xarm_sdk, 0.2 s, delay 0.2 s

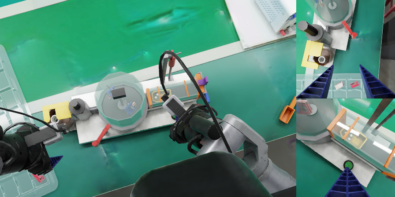R 296 -116 68, 48 22 -85, 50 -87 6, 0. L 299 226 156, 7 -46 -88, -99 -13 -1, 59. Camera 138 21 1119, 22 -7 -97, -29 -96 0
right.set_servo_cartesian([295.6, -115.9, 67.6, 176.0, -31.4, 31.9])
right.set_gripper_position(0)
left.set_servo_cartesian([298.8, 226.0, 156.5, -179.6, -27.9, -82.5])
left.set_gripper_position(489)

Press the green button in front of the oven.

right.set_servo_cartesian([280.8, -121.5, 96.0, 176.8, -38.2, 38.7])
right.set_gripper_position(329)
left.set_servo_cartesian([298.8, 226.1, 156.2, -179.7, -27.9, -82.4])
left.set_gripper_position(495)
